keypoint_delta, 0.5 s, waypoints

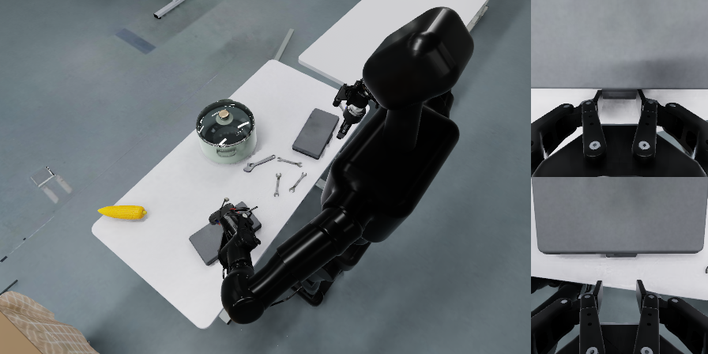R 304 1033 814, -15 99 8, 47 0 88, 43. L -111 1087 345, -6 100 8, 79 0 61, 48. Camera 1113, -1 86 50, 100 1 0

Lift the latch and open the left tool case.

R500500500498500496502500504 L482497523496499434565499488
